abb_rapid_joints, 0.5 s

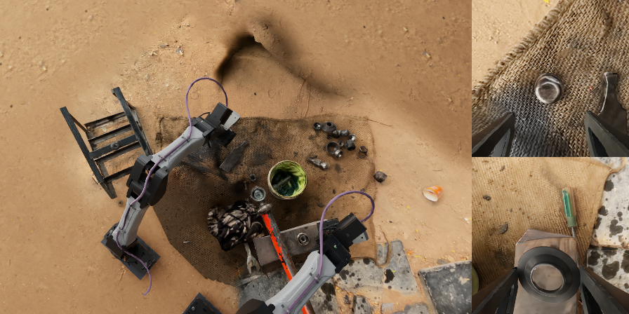R joints -11 123 108 -54 10 23, 488 -323 170, 32 -23 -92, -58 -82 1, 53. L joints 2 141 115 -42 1 3, 563 218 64, 38 -1 -93, -3 -100 0, 64. Camera 301 -58 1100, 20 16 -97, 63 -77 0
T_ROB_R: MoveAbsJ [-10.7,123.2,108.0,-53.8,9.8,22.6], vmax, fine, tool0;
T_ROB_R: g_MoveTo 53.5;
T_ROB_L: MoveAbsJ [2.2,141.3,114.9,-41.6,1.4,3.4], vmax, fine, tool0;
T_ROB_L: g_MoveTo 63.7;

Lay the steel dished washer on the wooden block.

T_ROB_R: MoveAbsJ [-10.5,123.6,105.4,-50.9,9.7,23.0], vmax, fine, tool0;
T_ROB_R: g_MoveTo 48.7;
T_ROB_L: MoveAbsJ [2.2,147.7,118.2,-38.5,1.5,3.4], vmax, fine, tool0;
T_ROB_L: g_MoveTo 64.1;
